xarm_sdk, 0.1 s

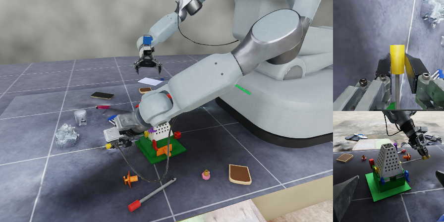R 418 -197 261, 17 94 -29, 98 -16 7, 101. L 643 84 94, 48 -51 -72, 17 -75 64, 18. Camera 642 747 584, -28 -83 -48, -95 31 0
right.set_servo_cartesian([418.1, -197.3, 260.6, 166.3, -72.5, 93.8])
right.set_gripper_position(845)
left.set_servo_cartesian([643.4, 83.6, 94.4, 138.1, -15.6, 26.2])
left.set_gripper_position(149)

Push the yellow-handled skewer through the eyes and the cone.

right.set_servo_cartesian([418.2, -197.3, 260.6, 165.9, -72.5, 94.2])
right.set_gripper_position(850)
left.set_servo_cartesian([635.6, 81.6, 94.7, 137.9, -15.6, 26.5])
left.set_gripper_position(0)
